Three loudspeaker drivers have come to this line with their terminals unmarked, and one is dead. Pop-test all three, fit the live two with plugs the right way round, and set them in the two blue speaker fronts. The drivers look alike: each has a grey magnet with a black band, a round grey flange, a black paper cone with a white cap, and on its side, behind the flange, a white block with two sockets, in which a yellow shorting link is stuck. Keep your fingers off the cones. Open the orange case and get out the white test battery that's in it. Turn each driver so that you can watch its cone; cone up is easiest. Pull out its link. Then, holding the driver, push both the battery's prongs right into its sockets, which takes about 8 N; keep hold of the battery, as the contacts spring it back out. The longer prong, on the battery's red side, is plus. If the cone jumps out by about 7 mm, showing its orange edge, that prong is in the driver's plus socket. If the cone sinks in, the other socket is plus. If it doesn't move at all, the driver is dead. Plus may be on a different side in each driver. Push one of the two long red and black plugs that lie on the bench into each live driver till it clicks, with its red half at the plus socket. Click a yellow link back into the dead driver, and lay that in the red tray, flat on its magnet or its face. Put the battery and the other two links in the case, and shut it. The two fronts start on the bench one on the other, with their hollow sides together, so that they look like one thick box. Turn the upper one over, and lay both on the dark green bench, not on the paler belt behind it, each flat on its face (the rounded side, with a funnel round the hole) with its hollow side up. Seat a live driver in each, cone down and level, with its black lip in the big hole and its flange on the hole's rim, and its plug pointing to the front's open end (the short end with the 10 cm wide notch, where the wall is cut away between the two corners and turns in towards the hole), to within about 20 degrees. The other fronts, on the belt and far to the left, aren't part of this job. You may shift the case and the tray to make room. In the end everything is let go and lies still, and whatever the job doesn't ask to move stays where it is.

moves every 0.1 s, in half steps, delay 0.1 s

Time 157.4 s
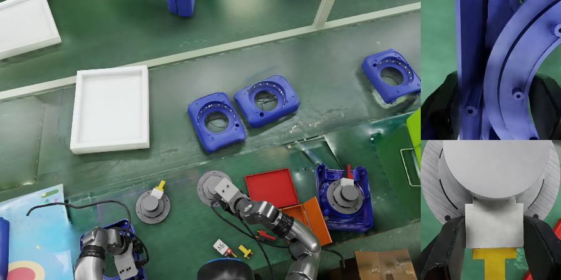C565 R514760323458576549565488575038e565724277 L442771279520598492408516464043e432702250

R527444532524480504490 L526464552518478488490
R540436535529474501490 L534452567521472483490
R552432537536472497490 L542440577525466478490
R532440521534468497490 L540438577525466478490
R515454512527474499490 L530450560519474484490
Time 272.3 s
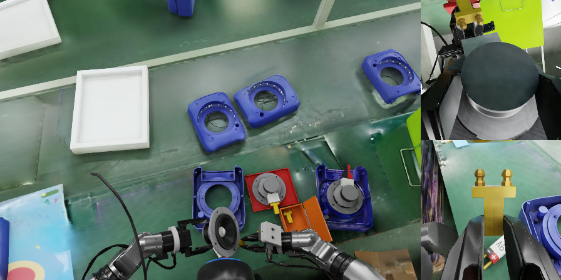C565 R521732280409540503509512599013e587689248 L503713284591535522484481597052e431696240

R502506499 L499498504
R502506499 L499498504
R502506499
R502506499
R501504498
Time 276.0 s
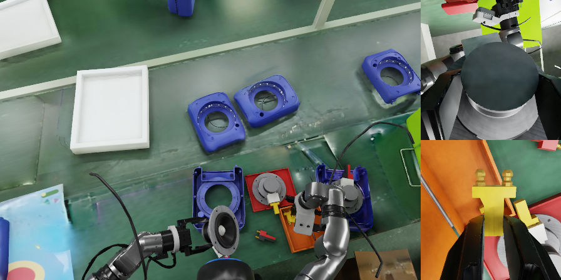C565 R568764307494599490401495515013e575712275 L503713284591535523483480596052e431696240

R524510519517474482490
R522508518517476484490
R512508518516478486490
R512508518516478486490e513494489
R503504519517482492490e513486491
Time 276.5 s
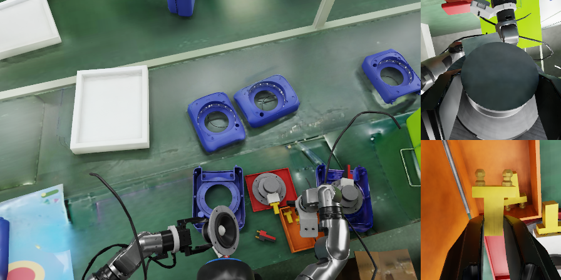C565 R572768308506600499400506495013e576713273 L503713284591535523483480596052e431696240

R504508516513484489490
R499512512512486493490
R501510511512488493490
R501508513512488493490
R500500516510492494490
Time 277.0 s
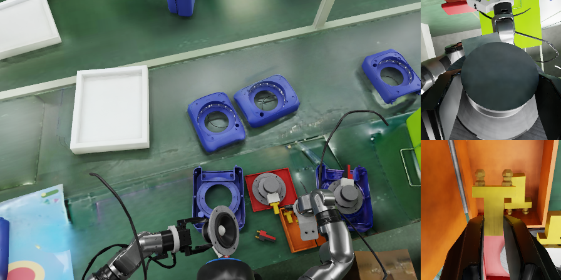C565 R573772308512599506402512485013e578712271 L503713284591535523483480596052e431696240

R500494515509496498490e501484502
R499492512e501482502
R497492510
R492496508
R495492511
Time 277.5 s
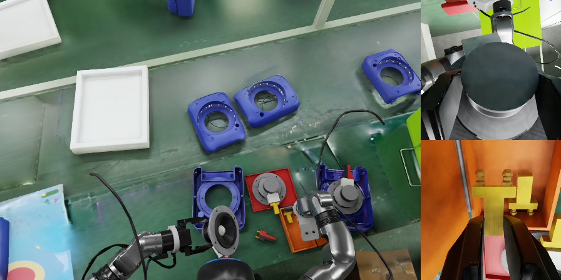C565 R574772309513599508402514484013e579711271 L503713284591535523483480596052e431696240

R496492509
R498494508
R499496504
hold
hold
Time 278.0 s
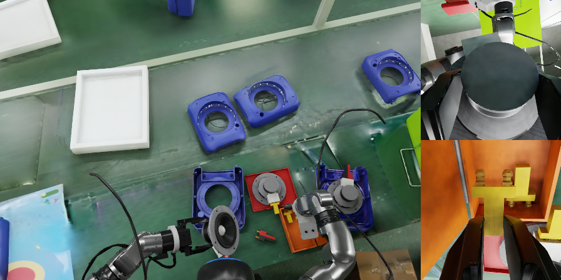C565 R573771310512599510402514484013e579711271 L503713284591535523483480596052e431696240

hold
R501516498
R501528498
R499532498
R501528502
R503524503499498498490
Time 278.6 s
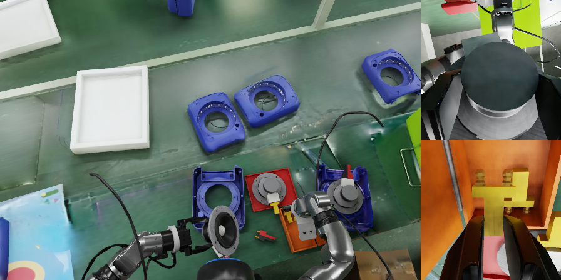C565 R572775310511599510402513484013e578713271 L503713284591535523483480596052e431696240

R505522503
R505514503
R504512507
R504512509
R505514512
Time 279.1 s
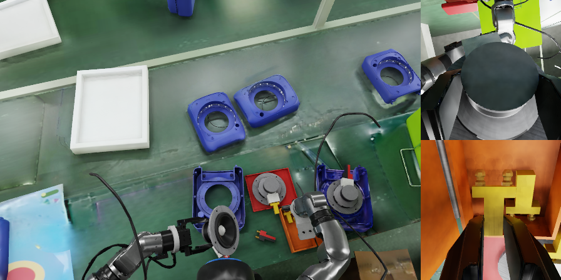C565 R572779312511599510402513483013e577714273 L503713284591535523483480596052e431696240

R507510506
R506506502
hold
hold
hold
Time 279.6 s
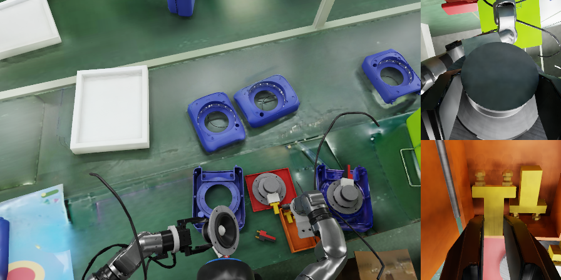C565 R573780312512599510402513484013e575715274 L503713284591535523483480596052e431696240

hold
hold
hold
R498502499500500500514
R498500499500500500509
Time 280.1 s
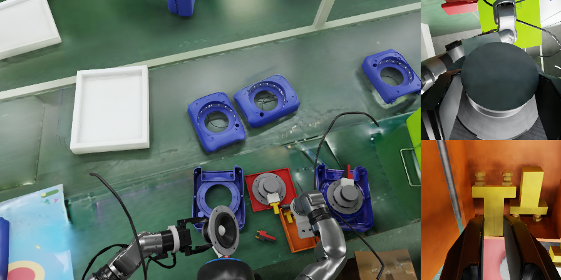C565 R573780312512599510402514483014e575715274 L503713284591535523483480596052e431696240

R500500500500500500505
hold
hold
hold
R500466500
R500430500
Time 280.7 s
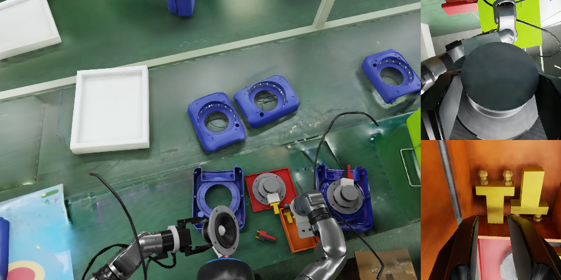C565 R574779313513599510402515484022e576714273 L503713284591535523483480596052e431696240

R471428484499498504504
R445448467498494506500
R432466459500492508500
R428480460501486511507e517482482
R422494459501482511506e512488485
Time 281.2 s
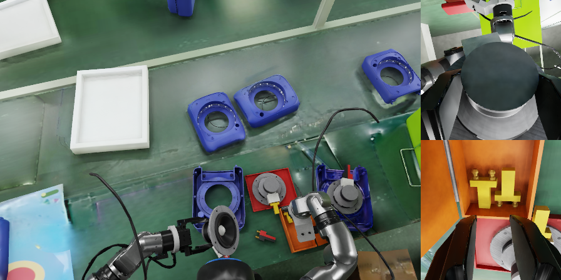C565 R566768307512599511403514480028e580710270 L503713284591535523483480596052e431696240

R420506452499480510500
R441504466499486510500
R446502469500488508506
R438504467500488506506
R424506459500484508500
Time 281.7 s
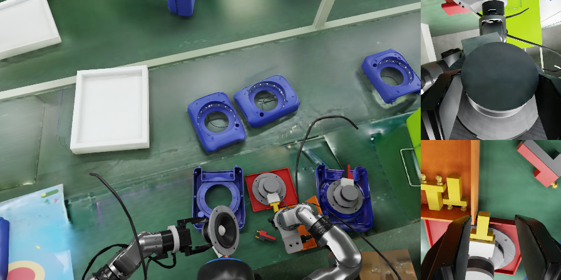C565 R555769300507599513405510469034e581710268 L503713284591535523483480596052e431696240

R444504469500490506500
R446502469500490506505
R436504467498488506505
R419504460498484508500
R446502471498490506500
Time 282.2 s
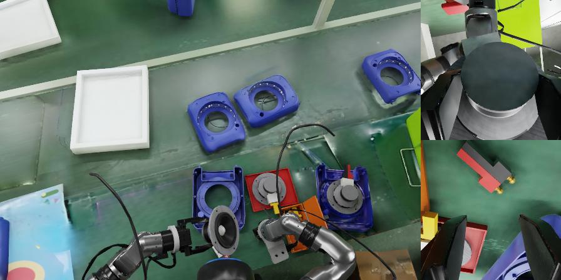C565 R539770292501599514409506459039e578715271 L503713284591535523483480596052e431696240

R447500474500490506505
R437500471500488506505
R420500465500484508500
R446498476499490504500e471502525
R448502476499490504500e468498529
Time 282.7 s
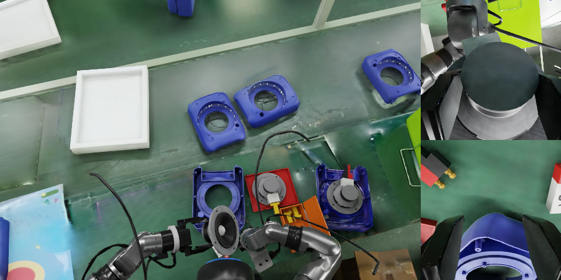C565 R527770288495599515413503452044e572720274 L503713284591535523483480596052e431696240

R443506473497488503500
R434508466497486505500
R448504478499488504500
R464512486
R471518492e471498515
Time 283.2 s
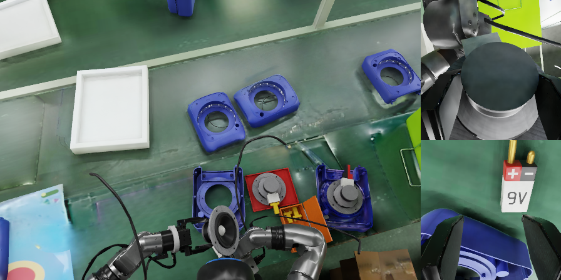C565 R514771282491599512417499444044e564722280 L503713284591535523483480596052e431696240

R477520494e476494514
R481518493
R484518490
R483512493
R485512494
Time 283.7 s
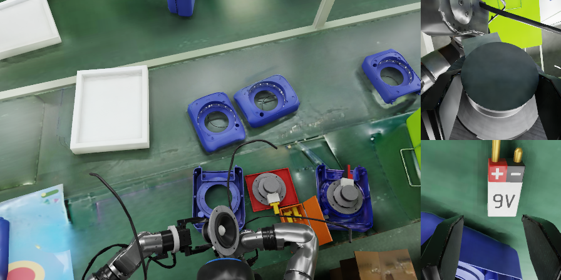C565 R510775281492599513417501444044e559722281 L503713284591535523483480596052e431696240

R486512492e483496508
R486512492e483494508
R489506495
R493504494
R495498497
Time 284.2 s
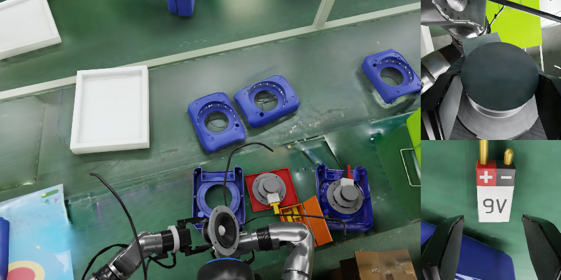C565 R508777280492599513417501444044e557722282 L503713284591535523483480596052e431696240

R495498497
R495498497
R495498497
R495498497
R497498497
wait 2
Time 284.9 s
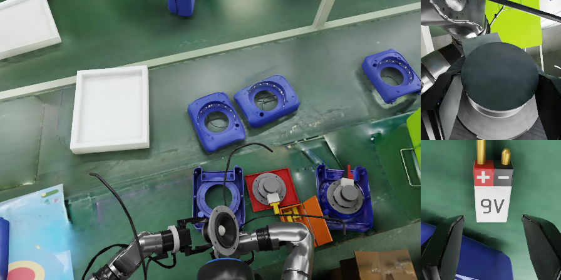C565 R508777280491599513417500444044e556722282 L503713284591535523483480596052e431696240

hold
hold
R498514501
R497528503
R500534506500502500500
R505532505
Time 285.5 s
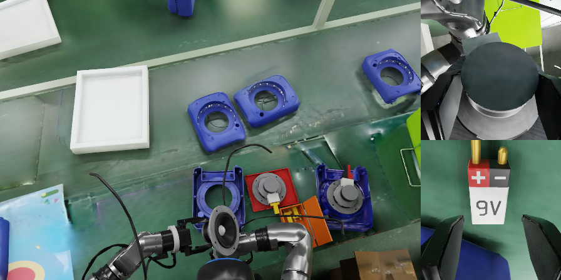C565 R507780281490599513417499444044e556723282 L503713284591535523483480596052e431696240

R503526503
R502522501
R502520501
R502520501
R502520501
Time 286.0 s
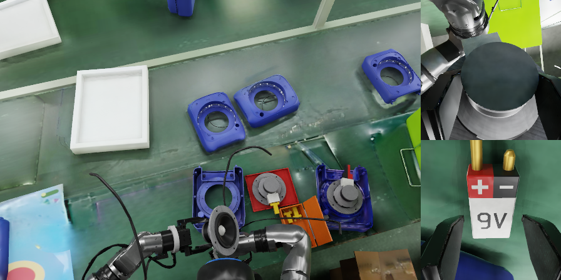C565 R507784281490599514417499444044e555725281 L503713284591535523483480596052e431696240

R504518501
R504512499
R504508499
R503506497499502498460
R503504497497502497460
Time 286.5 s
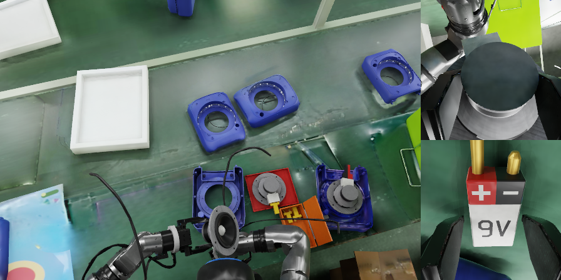C565 R507786282490599514417499444031e554726281 L503713284591535523483480596052e431696240

R503504497499502498470
R503504497498500499470
R502504499498500499470
R503504497
R504504499
R502502499
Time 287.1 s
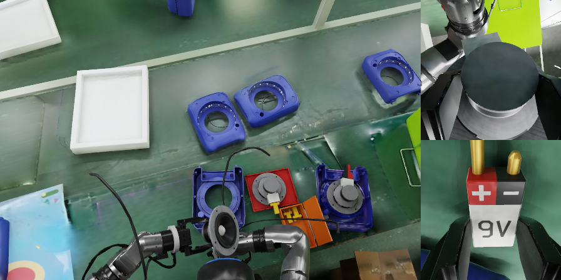C565 R506786282490599514417500444031e555726281 L503713284591535523483480596052e431696240

R502502499
R502502499
R502502499
R502502499
R502502499
R502502499
R502502499
R502502499
R502502499
R502502499
R507470498
R509436496
R519424491495508503490
R524434486490516508490
R526456488485528509490
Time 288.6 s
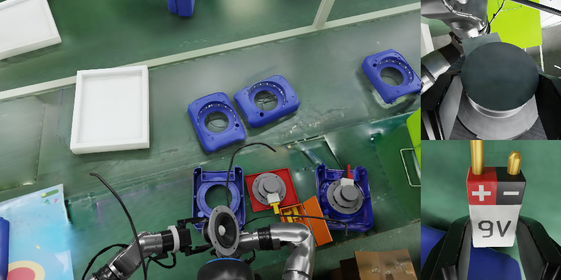C565 R510778282492599513415499447031e558722282 L503713284591535523483480596052e431696240

R514470487482534512490
R509478490480538513490
R510480494480540513490e530484489
R509480496480540513490e530482489
R510480494480540511490
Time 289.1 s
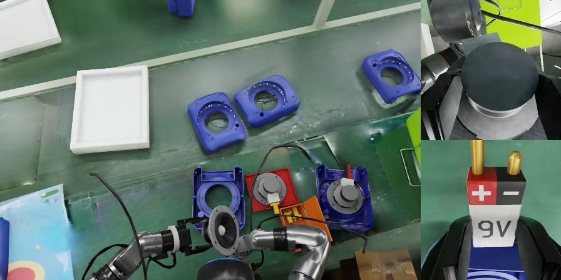C565 R515773280487599502404488473031e567719278 L503713284591535523483480596052e431696240

R510480494480540511490
R508478494480540513490
R509478496482540514490
R509476496482540514490
R509476496482540512490
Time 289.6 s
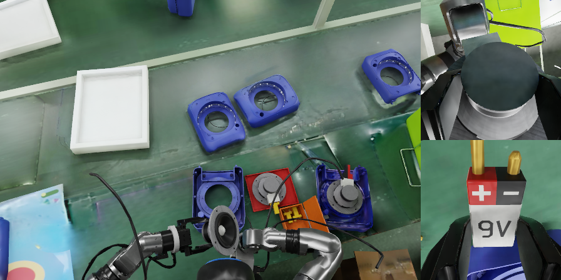C565 R519770279479598493402480506031e574717274 L503713284591535523483480596052e431696240

R507476496480540513490
R507474498480540513490
R509474498480540513490
R507472498482540512490
R506474500482540512490
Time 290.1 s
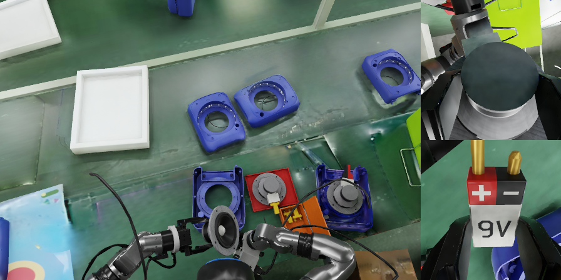C565 R522766279469594487411476540031e580714269 L503713284591535523483480596052e431696240

R506472500482540512490
R508472500480540511490
R506470500480540511490
R504470501480540513490
R504470501482540514490
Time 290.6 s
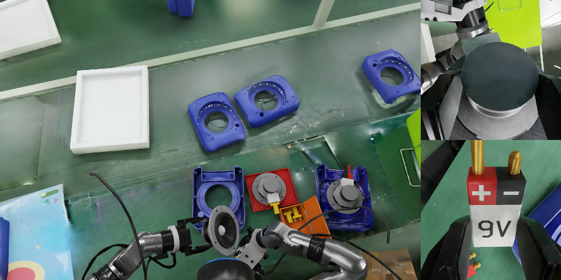C565 R525760279456589485432479571031e584709263 L503713284591535523483480596052e431696240

R504470501482540512490
R502468501480540511490
R501470502480540511490
R501470502480542511490
R501468502480542511490
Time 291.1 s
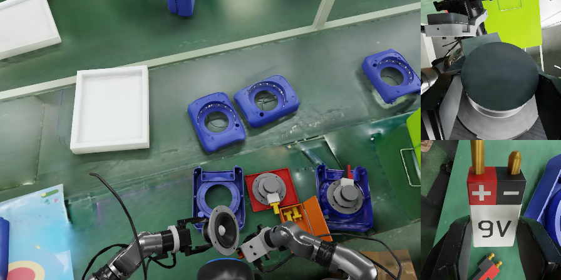C565 R527754279445583488459486590031e587703258 L503713284591535523483480596052e431696240

R499468502480540511490
R499470502480540511490
R499470502480540511490
R499470502479542511490
R497460503480538511490
